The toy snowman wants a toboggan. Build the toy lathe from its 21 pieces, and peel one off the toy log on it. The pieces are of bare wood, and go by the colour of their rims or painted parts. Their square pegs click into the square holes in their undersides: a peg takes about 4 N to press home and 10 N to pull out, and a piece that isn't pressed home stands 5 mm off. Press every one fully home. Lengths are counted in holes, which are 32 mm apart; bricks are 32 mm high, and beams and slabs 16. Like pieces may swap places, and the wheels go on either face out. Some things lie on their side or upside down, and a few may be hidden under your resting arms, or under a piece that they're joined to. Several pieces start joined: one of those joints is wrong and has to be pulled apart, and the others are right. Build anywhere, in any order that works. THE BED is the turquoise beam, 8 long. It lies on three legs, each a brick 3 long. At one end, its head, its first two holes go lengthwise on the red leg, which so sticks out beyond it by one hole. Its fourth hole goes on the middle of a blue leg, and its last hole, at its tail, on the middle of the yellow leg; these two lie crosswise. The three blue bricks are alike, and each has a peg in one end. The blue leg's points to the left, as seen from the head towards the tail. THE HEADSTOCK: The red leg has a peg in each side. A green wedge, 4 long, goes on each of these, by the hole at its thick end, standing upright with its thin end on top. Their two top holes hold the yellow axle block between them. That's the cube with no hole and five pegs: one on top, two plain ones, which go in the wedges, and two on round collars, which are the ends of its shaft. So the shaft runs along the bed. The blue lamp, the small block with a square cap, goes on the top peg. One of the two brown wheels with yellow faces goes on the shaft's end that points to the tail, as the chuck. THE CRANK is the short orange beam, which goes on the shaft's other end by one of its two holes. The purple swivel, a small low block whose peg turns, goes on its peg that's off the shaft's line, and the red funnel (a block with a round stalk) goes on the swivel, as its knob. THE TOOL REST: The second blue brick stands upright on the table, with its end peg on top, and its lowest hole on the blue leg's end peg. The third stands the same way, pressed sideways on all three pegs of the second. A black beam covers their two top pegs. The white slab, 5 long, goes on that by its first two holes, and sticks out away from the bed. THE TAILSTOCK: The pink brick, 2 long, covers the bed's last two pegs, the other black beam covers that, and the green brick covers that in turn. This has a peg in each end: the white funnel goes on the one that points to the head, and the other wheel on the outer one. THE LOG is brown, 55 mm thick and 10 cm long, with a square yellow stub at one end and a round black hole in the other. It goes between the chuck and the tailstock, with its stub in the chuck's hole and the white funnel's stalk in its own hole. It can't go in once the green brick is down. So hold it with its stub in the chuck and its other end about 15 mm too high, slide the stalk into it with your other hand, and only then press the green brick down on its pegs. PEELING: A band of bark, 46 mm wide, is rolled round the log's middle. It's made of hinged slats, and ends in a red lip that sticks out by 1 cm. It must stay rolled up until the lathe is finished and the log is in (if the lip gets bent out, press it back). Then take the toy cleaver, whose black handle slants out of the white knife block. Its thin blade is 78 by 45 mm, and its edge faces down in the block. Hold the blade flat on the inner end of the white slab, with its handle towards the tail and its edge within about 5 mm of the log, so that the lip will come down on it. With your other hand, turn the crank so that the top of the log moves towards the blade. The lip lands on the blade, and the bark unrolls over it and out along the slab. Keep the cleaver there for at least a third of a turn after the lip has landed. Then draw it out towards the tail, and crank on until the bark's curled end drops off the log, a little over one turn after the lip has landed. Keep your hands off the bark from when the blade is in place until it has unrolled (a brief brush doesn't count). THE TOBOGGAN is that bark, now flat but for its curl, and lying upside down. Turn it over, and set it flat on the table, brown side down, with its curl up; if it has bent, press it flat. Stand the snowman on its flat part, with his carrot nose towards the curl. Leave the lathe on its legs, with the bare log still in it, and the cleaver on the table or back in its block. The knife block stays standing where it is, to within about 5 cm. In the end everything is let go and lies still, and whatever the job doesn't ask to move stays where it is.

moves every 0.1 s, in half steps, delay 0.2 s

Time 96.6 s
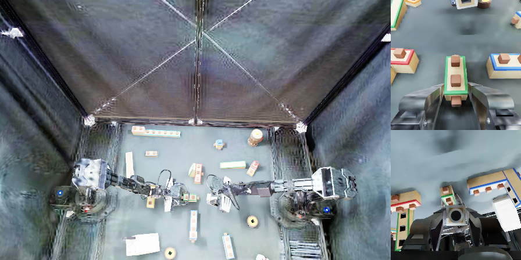C564 R521792307428569500483482403030 L498813312581558497505499600031

R504530527525514509490 L483526503500498508490
R500540517513508504490 L482528501501500510490
R497542506508500503490 L483526503501500510490
R494542494 L482528501501500510490
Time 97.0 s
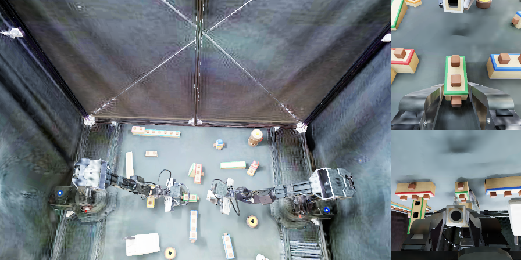C564 R522795312423561519476501403030 L498813312581558497504499600031

R493542487500494503490 L482528501501500510490
R485542484497494503490 L482528501501500510490
R475544486497492503490 L483526503500500508490
R469536491500494503490 L483526503500500508490
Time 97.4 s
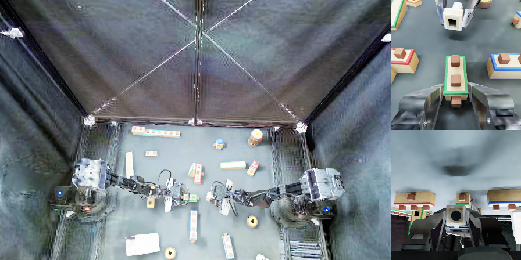C564 R522802312423561520476501403030 L498813312581558497504499600031

R463526497 L480528503500500511490
R463514500 L483526503499498510490
R467508501 L483526503500498508490
R475500503 L483526503501498510490
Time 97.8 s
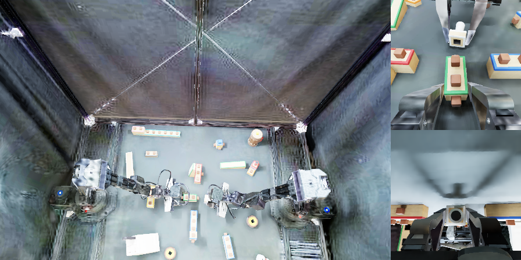C564 R519810310423562517480501402030 L498813312581558497504499600031

R482496501 L483526503501498510490
R484492501 L483526503500500508490
R486490503 L483526503499500510490
R486490503 L483526503500500508490
